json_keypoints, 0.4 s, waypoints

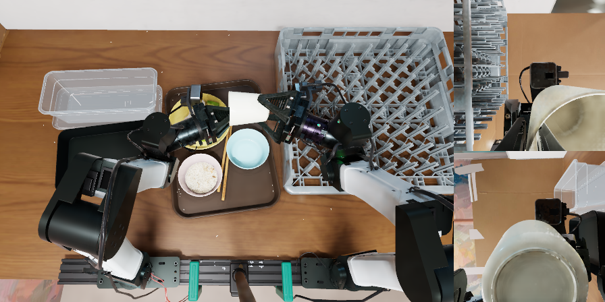R 349 -40 227, 38 93 0, -1 0 -100, 91. L 359 17 193, 40 -92 4, 0 4 100, 8. Camera 63 34 786, 32 0 -95, 1 -100 0
{"right": {"points": [303.2, -151.2, 227.3, 349.1, -40.0, 282.3, 348.0, -40.1, 171.3]}, "left": {"points": [311.0, 127.3, 188.0, 359.1, 18.1, 206.8, 359.1, 16.8, 178.8]}}

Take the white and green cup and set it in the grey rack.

{"right": {"points": [305.2, -150.7, 224.0, 353.3, -40.6, 247.5, 352.3, -40.6, 198.4]}, "left": {"points": [310.8, 127.3, 188.8, 358.9, 18.0, 203.8, 358.9, 17.1, 183.8]}}
